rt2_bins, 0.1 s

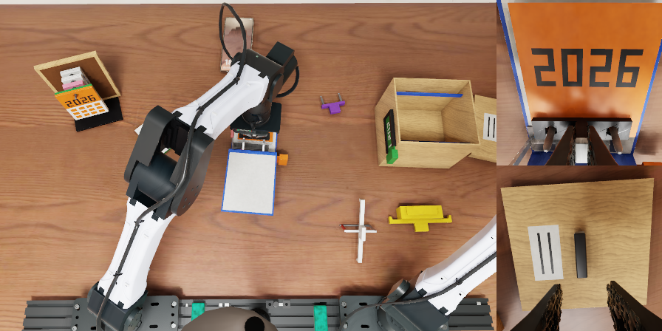R 379 -578 87, 25 -6 -97, -24 -97 0, 34. L 384 5 39, 0 2 -100, -9 -100 -2, 7. Camera 3 20 883, 34 0 -94, 0 -100 0

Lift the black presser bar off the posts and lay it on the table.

0 128 128 128 128 128 128 162 128 128 128 128 128 128 255
